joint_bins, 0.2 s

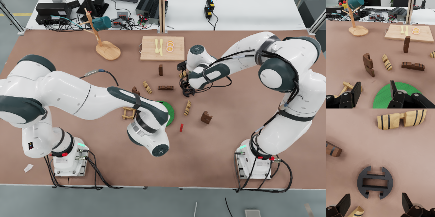R joints 36 16 5 -132 -8 148 18, 401 -186 71, 3 -3 -100, 49 -87 4, 89. L joints -72 13 -23 -128 59 100 -141, 182 72 201, 81 22 -55, 25 -97 -2, 54. Camera -281 -27 1123, 44 2 -90, 2 -100 -1

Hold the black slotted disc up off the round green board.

127 130 128 129 131 129 129 254 128 128 128 128 128 128 128 156
